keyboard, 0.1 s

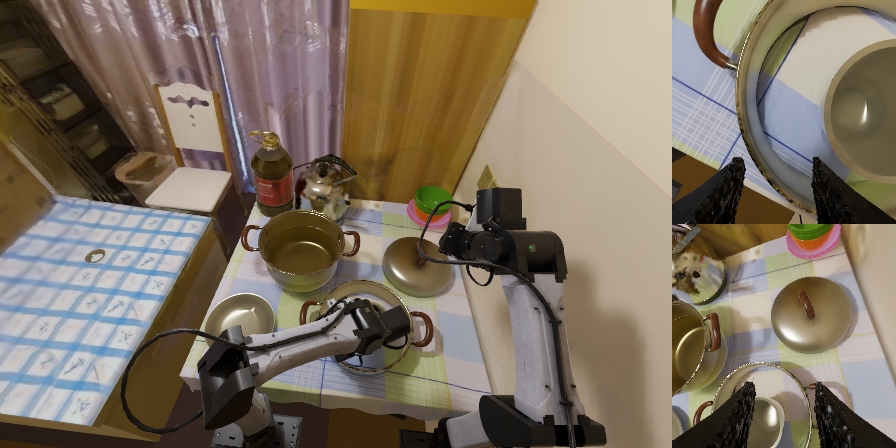R 283 494 420, -1 75 67, 93 26 -28, 41. L 48 730 288, -14 93 35, 92 -1 39, 46. Camera 870, 2 72 69, 100 -3 0

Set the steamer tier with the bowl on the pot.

L> a1 f3 s1 i1 q1
